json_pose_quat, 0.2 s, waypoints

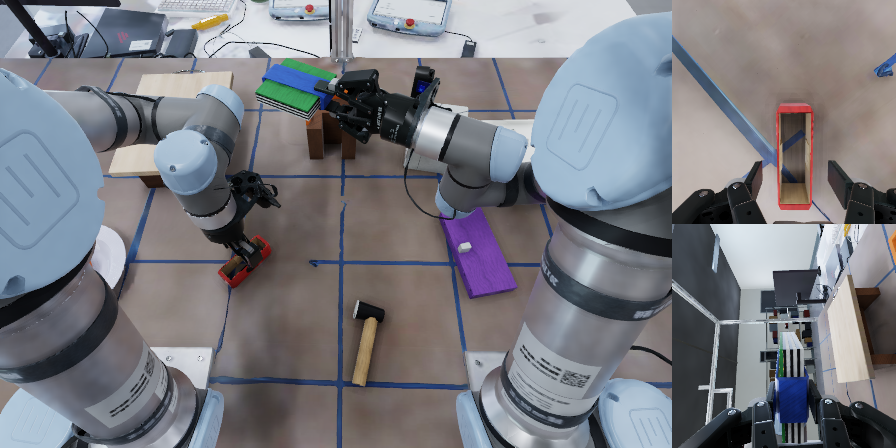R 480 31 320, 41 91 0, 1 0 -100, 30. L 307 210 65, 0 0 -100, -63 -77 0, 63. Camera 4 -2 725, 49 2 -87, 2 -100 -1
{"right": {"position": [0.480, 0.031, 0.320], "rotation": [0.690, -0.692, 0.148, -0.153], "gripper": 0.030}, "left": {"position": [0.307, 0.210, 0.065], "rotation": [0.001, -0.942, 0.335, 0.000], "gripper": 0.063}}

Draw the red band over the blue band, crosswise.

{"right": {"gripper": 0.000}, "left": {"position": [0.306, 0.210, 0.043], "rotation": [0.001, -0.942, 0.336, 0.000], "gripper": 0.062}}
